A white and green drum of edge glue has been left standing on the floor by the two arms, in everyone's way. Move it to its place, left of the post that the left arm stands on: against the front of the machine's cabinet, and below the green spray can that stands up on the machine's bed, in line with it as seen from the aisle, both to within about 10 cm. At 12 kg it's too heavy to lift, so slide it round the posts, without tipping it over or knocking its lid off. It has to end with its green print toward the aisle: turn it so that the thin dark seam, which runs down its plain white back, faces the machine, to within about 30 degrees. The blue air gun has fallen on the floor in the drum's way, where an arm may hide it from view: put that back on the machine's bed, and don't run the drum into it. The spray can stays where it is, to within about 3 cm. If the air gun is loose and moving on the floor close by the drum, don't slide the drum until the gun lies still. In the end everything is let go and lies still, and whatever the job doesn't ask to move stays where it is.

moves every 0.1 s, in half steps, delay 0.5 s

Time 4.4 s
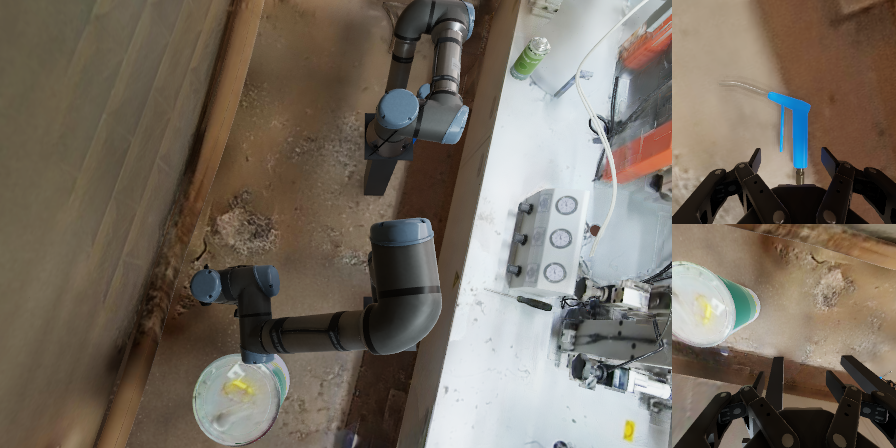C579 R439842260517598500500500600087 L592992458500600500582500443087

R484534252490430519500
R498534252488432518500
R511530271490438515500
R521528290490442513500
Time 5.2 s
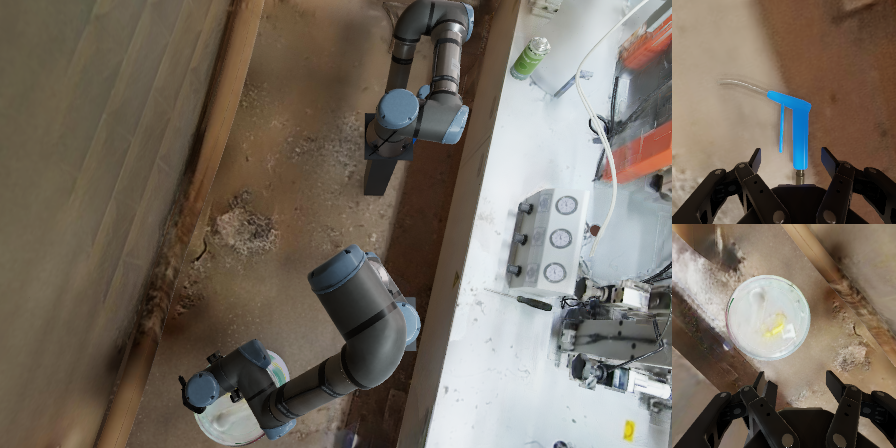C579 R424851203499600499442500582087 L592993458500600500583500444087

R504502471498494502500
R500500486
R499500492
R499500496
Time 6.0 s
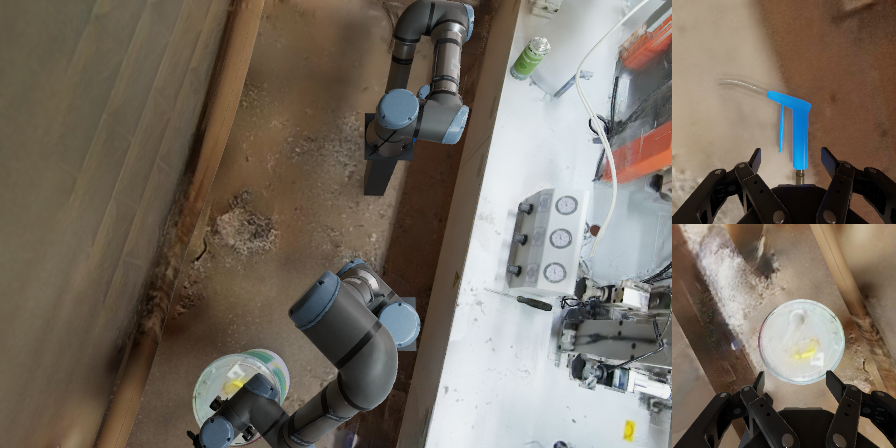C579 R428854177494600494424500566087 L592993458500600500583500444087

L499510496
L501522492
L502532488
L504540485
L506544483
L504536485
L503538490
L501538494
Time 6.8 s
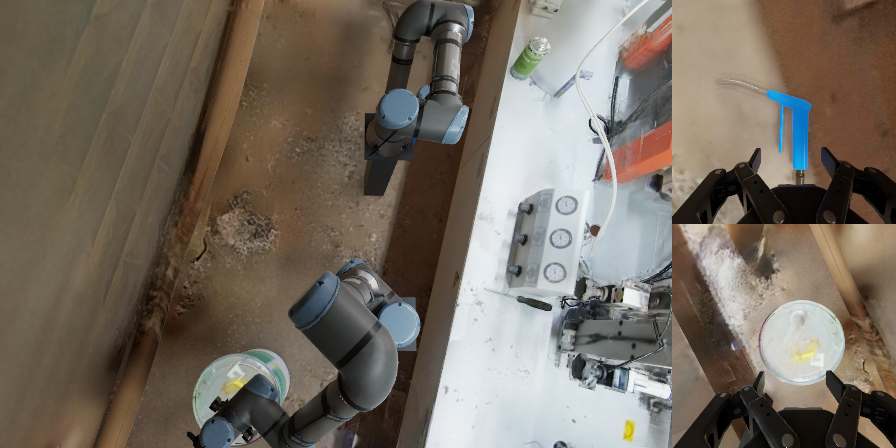C579 R428854176494600494424500565087 L592994457500600500583500444087

L501540496
L500540498
L500540498
L500536498
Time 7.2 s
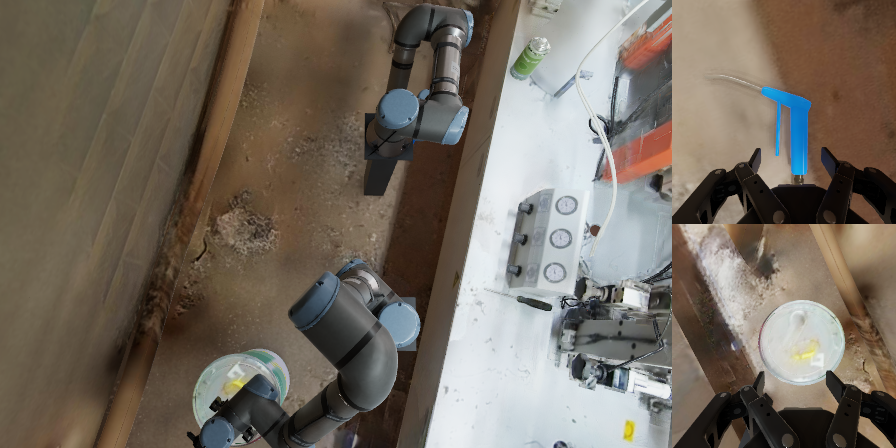C579 R428854176494600494424500565087 L592999456500600500582500443087

L500532498
L500522498500500500460
L500514498500500500460
L500508498500500500460
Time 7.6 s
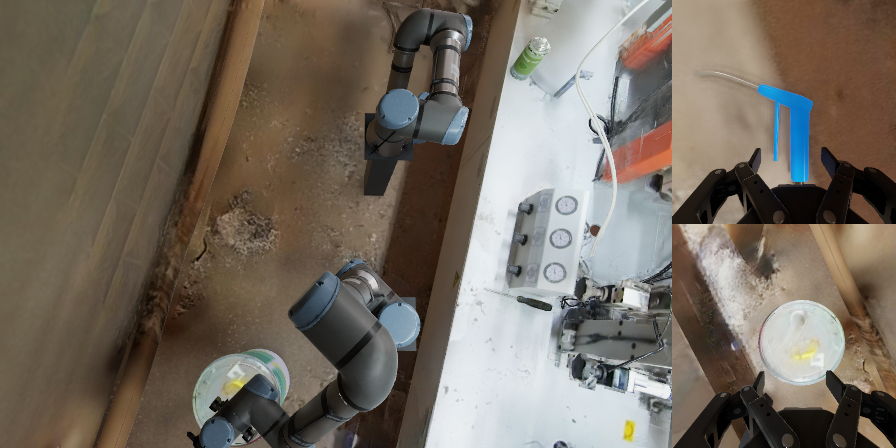C579 R428854176494600494424500565087 L593999455500600500582500443087

L500504498
L500502498500500500460
L500502498500500500460
L500502498500500500460
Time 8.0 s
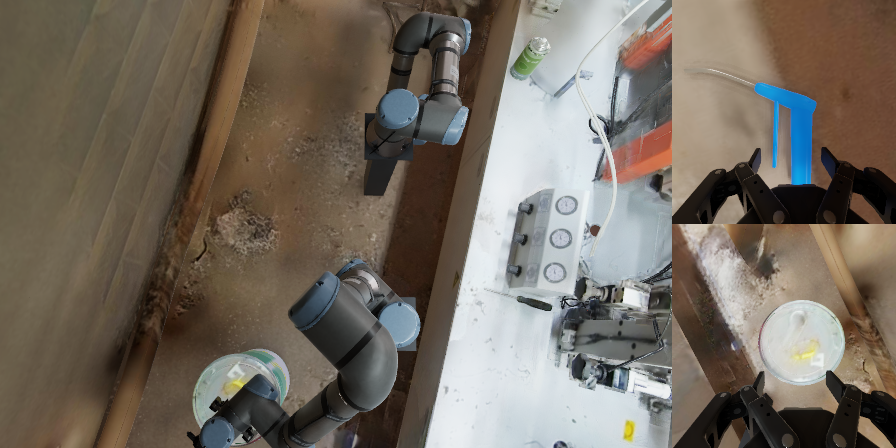C579 R428854176494600494424500565087 L593999455500600500582500443087

L500502498498500500460
L500502498498500500460
hold
hold
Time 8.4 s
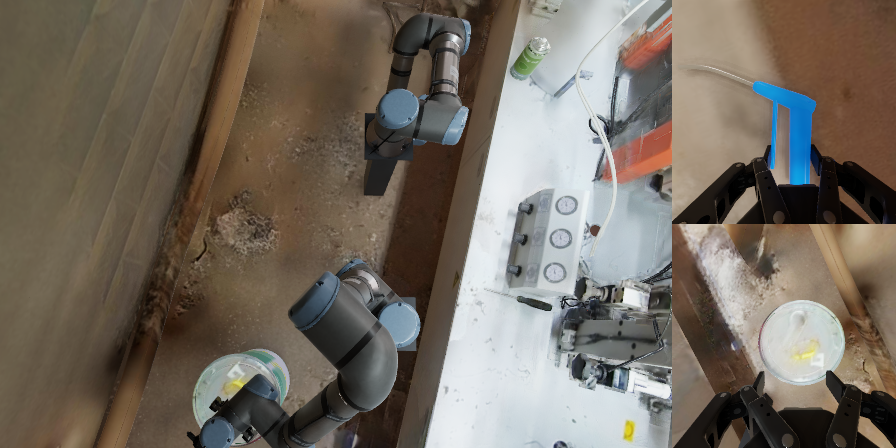C579 R428854176494600494424500565087 L593999455500600501582500443059

hold
hold
L500490498
L500478498
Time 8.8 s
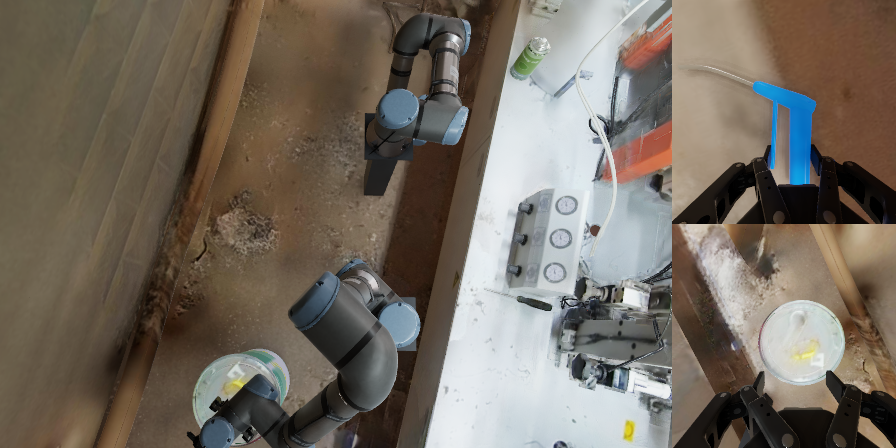C579 R428854176494600494424500565087 L593999455500600501582500443059

L500466498
L500456502
L501450504
L501460504
L501472504
L501482504
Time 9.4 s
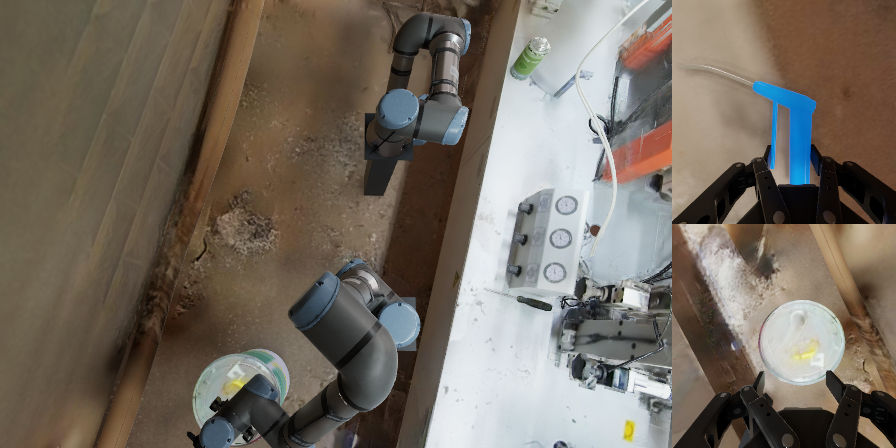C579 R428854176494600494424500565087 L592999455500600500582500443059

L501490504
L501494504
L501496504
L501496504
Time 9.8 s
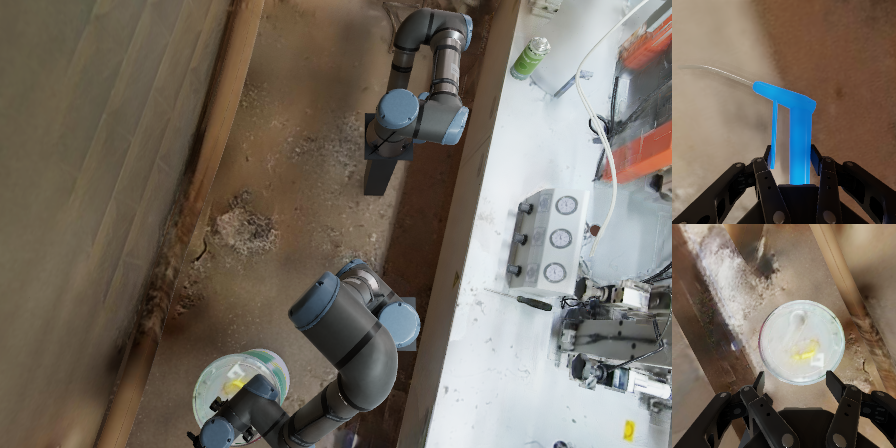C579 R428854176494600494424500565087 L592999455500600500582500443059

L500496502
hold
hold
hold
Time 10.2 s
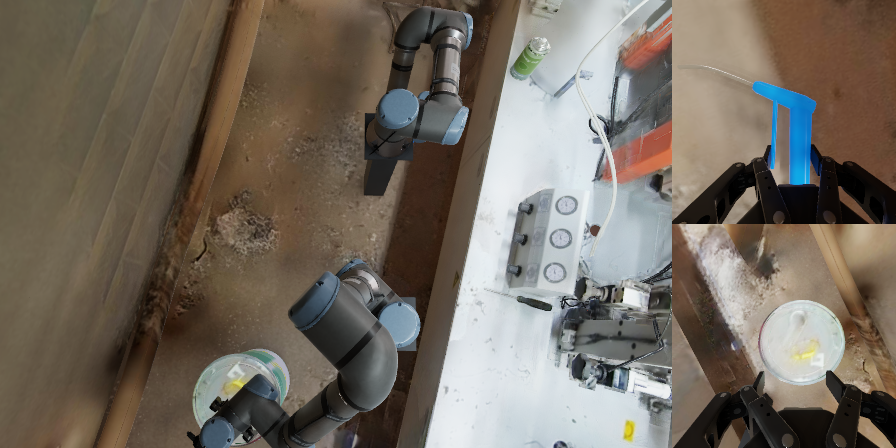C579 R428854176494600494424500565087 L592999455500600500582500443059

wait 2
L502488504
L503474510
L509434521
L514398530
L519350540
L522314548
L524288547
L526272545
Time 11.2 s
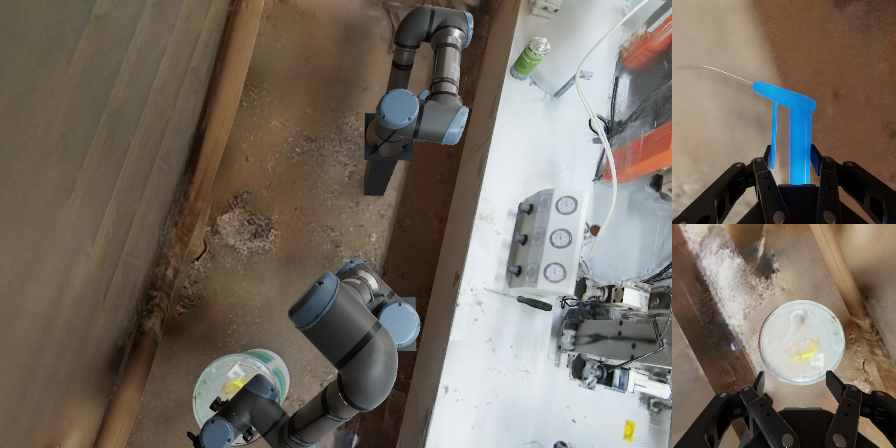C579 R428854176494600494424500565087 L593999456500600500582500443059

L525262539
L524258531500502500490
R493504489 L523254523
R485510476500498500500 L522252515500504500490
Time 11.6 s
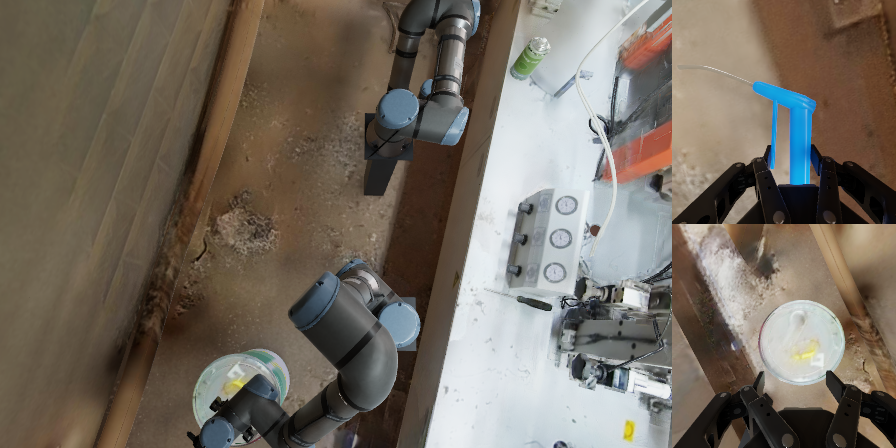C579 R428854176494600494424500565087 L595983461500600500583500443059

R464524440502496498500 L521252505500506500490
R446536408 L518252498500506500490
R429558368505494495500 L517252488500508500490
R417578339507492495500 L516254480500508500490
